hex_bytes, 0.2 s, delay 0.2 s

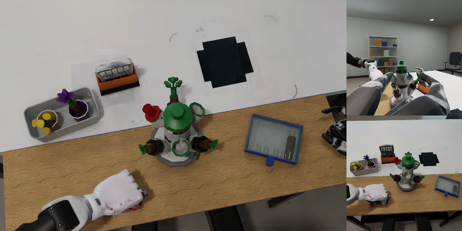R 315 755 258, -94 -30 14, 14 1 99, 45, tips 1 89 169, 0 150 180, -12 94 122, -29 102 125, -46 105 121. L -97 955 129, 4 100 1, 89 -4 45, 29, tips -2 105 158, -3 159 162, 11 110 106, 31 106 108, 49 108 108. Camera 1005, 0 94 35, 100 0 0

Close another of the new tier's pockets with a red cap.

8008008008008008007808008008008008008008008008008008008008008008008168087D17F7818801FFF800800800800800800800800800800800800800800800
